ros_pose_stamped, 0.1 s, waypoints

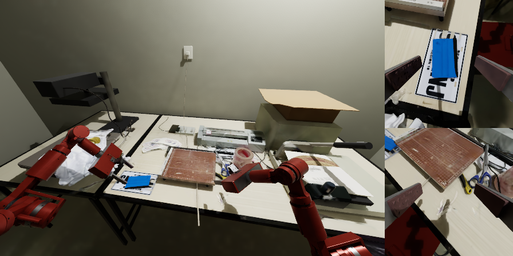R 522 -152 134, 55 38 -74, 56 -83 0, 93. L 573 350 97, 3 -52 -85, -100 -6 0, 94. Base. Camera 107 1 679, 85 0 -53, 0 -100 0
right_pose: {position: {x: 0.5217, y: -0.1524, z: 0.1337}, orientation: {x: -0.892, y: -0.276, z: -0.341, w: 0.105}}
right_gripper: {position: 0.0929}
left_pose: {position: {x: 0.5733, y: 0.3500, z: 0.0966}, orientation: {x: 0.699, y: -0.661, z: 0.197, w: 0.187}}
left_gripper: {position: 0.0940}
base: {forward: 0.0000, left: 0.0000, turn_left: 0.000}

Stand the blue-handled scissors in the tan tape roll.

right_pose: {position: {x: 0.5305, y: -0.1574, z: 0.1297}, orientation: {x: -0.898, y: -0.256, z: -0.344, w: 0.097}}
right_gripper: {position: 0.0937}
left_pose: {position: {x: 0.5737, y: 0.3499, z: 0.0971}, orientation: {x: 0.702, y: -0.660, z: 0.194, w: 0.186}}
base: {forward: 0.0000, left: 0.0000, turn_left: -0.001}
